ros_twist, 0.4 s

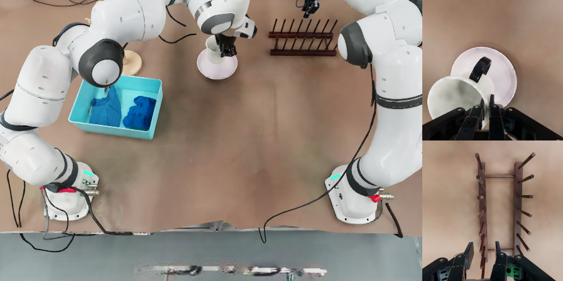R 714 -396 165, -1 5 -100, -100 0 1, 37. L 517 -39 126, 13 9 -99, -83 -53 -15, 8. Camera -282 10 1094, 39 0 -92, 1 -100 1

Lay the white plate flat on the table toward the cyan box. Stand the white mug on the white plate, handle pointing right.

right_twist: {linear: {x: 0.001, y: -0.001, z: -0.001}, angular: {x: 0.00, y: 0.01, z: 0.00}}
right_gripper: {position: 0.037}
left_twist: {linear: {x: 0.000, y: 0.001, z: 0.000}, angular: {x: 0.00, y: 0.00, z: 0.00}}
left_gripper: {position: 0.000}
